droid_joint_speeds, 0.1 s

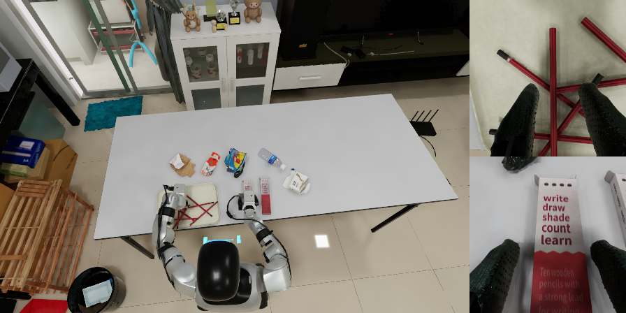R joints -30 -8 25 25 39 25 -31, 407 -91 17, 84 0 -54, 0 -100 1, 62. L joints -71 50 -51 41 -93 76 37, 363 239 53, 28 18 -94, -1 -98 -19, 34. Camera -101 -13 1185, 54 -2 -84, -3 -100 0

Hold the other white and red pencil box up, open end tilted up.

[0.05, -0.31, -0.23, -0.89, 0.39, 0.73, -0.32, 0.17, 0.00, 0.00, 0.00, 0.00, 0.00, 0.00, 0.00, 0.54]
